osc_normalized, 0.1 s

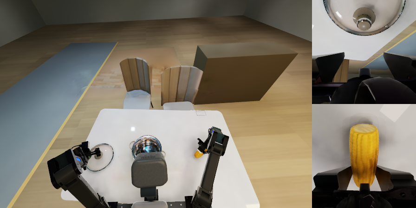R 361 -432 29, -21 34 -92, -85 -53 0, 45. L 355 454 173, 65 13 -75, -21 98 -1, 84. Camera -52 -47 1088, 69 -1 -72, -5 -100 -3

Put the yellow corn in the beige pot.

[0.002, -0.001, 0.014, -0.001, -0.003, 0.006, 1.00, 0.000, 0.000, 0.000, 0.000, 0.000, 0.000, -0.99]
